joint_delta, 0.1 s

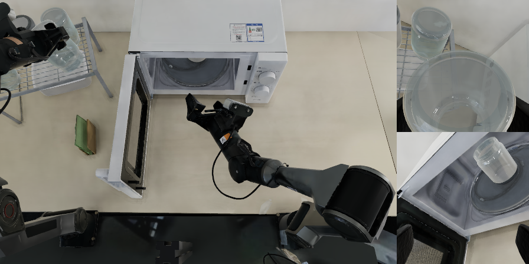R joints 51 86 -29 38 -46 23, 310 -51 203, 88 42 -23, 16 -70 -69, 99. L joints 7 81 -79 -13 46 -9, 405 322 338, 75 -4 -66, 23 -92 32, 75. Camera -47 -48 866, 38 2 -93, 1 -100 -2

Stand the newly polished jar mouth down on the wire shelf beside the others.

R500556474533471434501 L534518526526435535459
